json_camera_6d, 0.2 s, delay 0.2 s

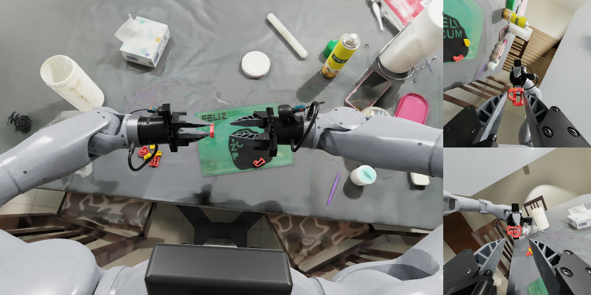R 31 -42 619, -100 -4 6, 7 -74 67, 41. L -34 -39 619, 100 0 2, 1 -64 -76, 28. Camera 825, 0 -28 -96
{"right": {"position": [0.031, -0.042, 0.619], "rotation": [-0.020, -0.669, -0.743, 0.065, -0.742, 0.667], "gripper": 0.041}, "left": {"position": [-0.034, -0.039, 0.619], "rotation": [-0.014, -0.764, 0.645, 0.010, -0.645, -0.764], "gripper": 0.028}}

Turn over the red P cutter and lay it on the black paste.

{"right": {"position": [0.011, -0.036, 0.617], "rotation": [-0.004, -0.653, -0.758, -0.002, -0.758, 0.653], "gripper": 0.041}, "left": {"position": [-0.032, -0.039, 0.618], "rotation": [-0.008, -0.763, 0.647, 0.000, -0.647, -0.763], "gripper": 0.021}}
